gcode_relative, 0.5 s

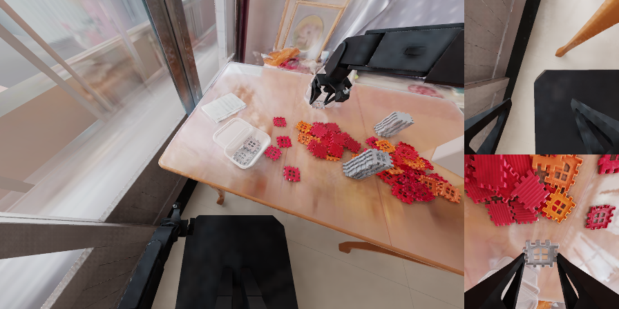R 662 -319 80, 0 0 -100, 10 99 0, 52. L 251 265 -295, 30 0 -95, -1 -100 0, 99. Base. Camera 219 24 422, 50 0 -86, 0 -100 0

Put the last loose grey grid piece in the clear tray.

T1 G91 G1 X-6.9 Y-2.3 Z-1.9 A-0.9 B0.3 C-2.4 S45.2
